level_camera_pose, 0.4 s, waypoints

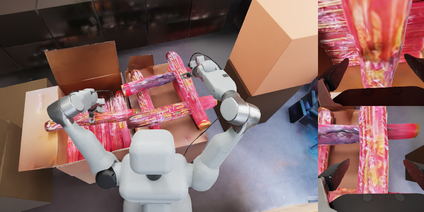R 189 997 822, -17 84 52, 95 0 31, 99. L -500 1225 627, -29 96 3, 16 7 -98, 100. Camera 2023, -1 86 51, 100 1 0
R547749455483584552595500531099 L375806407471596503516507402100

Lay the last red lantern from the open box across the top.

R559739456480576562595500530100 L373815406472596502517507402060
